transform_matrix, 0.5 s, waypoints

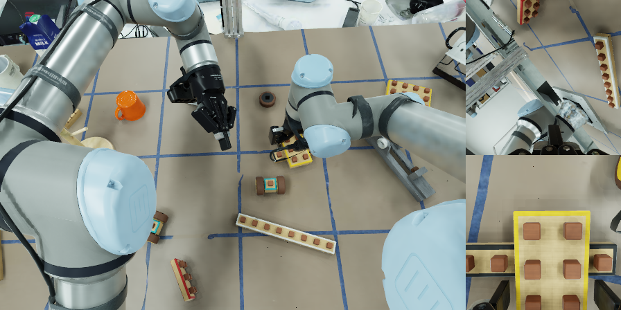R 566 -159 26, 0 0 -100, -23 97 0, 81. L 469 21 225, -90 -26 -35, 44 -57 -70, 0. Camera 177 -20 802, 42 4 -91, -2 -100 -5
right matrix: -0.974 -0.227 -0.005 0.566 -0.227 0.974 -0.001 -0.159 0.005 0.000 -1.000 0.026; gripper: 0.081
left matrix: 0.022 0.438 -0.899 0.469 0.782 -0.568 -0.257 0.021 -0.623 -0.697 -0.355 0.225; gripper: 0.000

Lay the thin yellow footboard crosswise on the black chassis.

right matrix: -0.974 -0.227 0.004 0.566 -0.227 0.974 -0.001 -0.160 -0.004 -0.002 -1.000 0.025; gripper: 0.041
